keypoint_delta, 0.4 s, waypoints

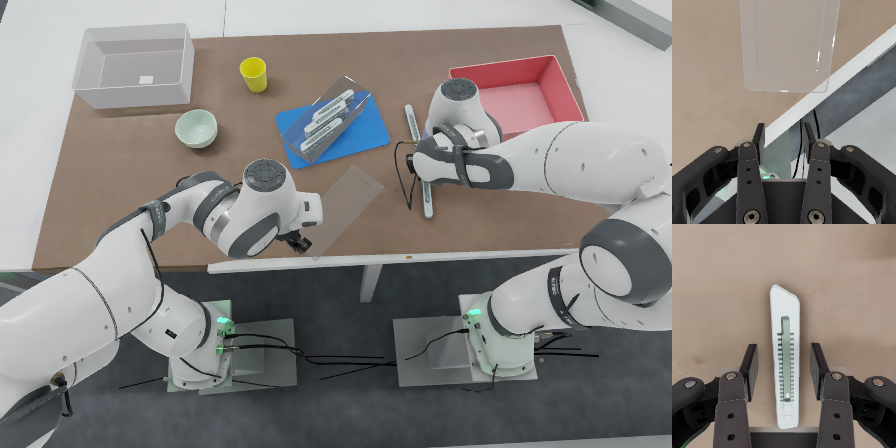R 234 985 530, 1 100 -2, 100 -1 -3, 42. L -129 936 322, 0 100 0, 77 0 -63, 41. Camera 1026, -2 93 37, 100 2 0

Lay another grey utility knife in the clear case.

R503525504503499502494500505 L500500500504500497497500503
